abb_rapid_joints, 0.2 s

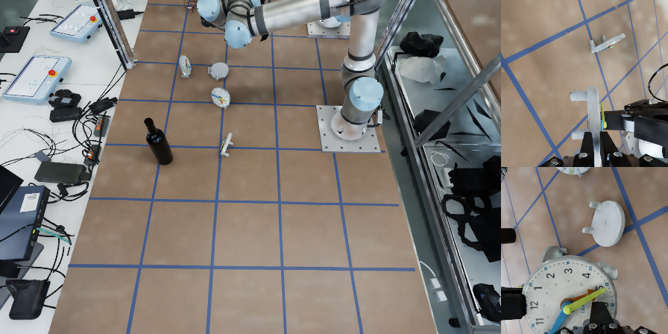R joints 96 -87 132 -164 -53 41, 452 -22 188, 29 64 -71, -30 -64 -70, 0. L joints -93 -105 -95 -90 49 29, 487 40 231, -30 -64 -71, -30 -64 70, 10. Camera 449 1126 1008, -3 -48 -88, -100 -2 4
T_ROB_R: MoveAbsJ [96.3,-86.6,132.4,-164.2,-53.4,40.8], vmax, fine, tool0;
T_ROB_R: g_MoveTo 0.0;
T_ROB_L: MoveAbsJ [-93.4,-105.2,-95.4,-90.0,49.2,28.6], vmax, fine, tool0;
T_ROB_L: g_MoveTo 9.8;

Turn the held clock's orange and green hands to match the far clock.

T_ROB_R: MoveAbsJ [95.3,-85.3,130.1,-162.6,-52.8,39.7], vmax, fine, tool0;
T_ROB_R: g_MoveTo 0.2;
T_ROB_L: g_MoveTo 0.0;
